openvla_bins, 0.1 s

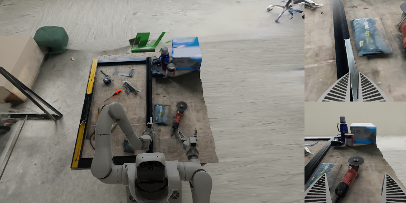R 263 216 1268, 0 -61 79, 100 -1 -2, 119. L -7 237 1411, 12 -8 99, 98 14 -11, 14. Camera 1417, -2 -51 -86

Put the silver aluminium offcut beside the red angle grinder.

128 128 128 128 128 128 253 144 138 122 128 135 140 21
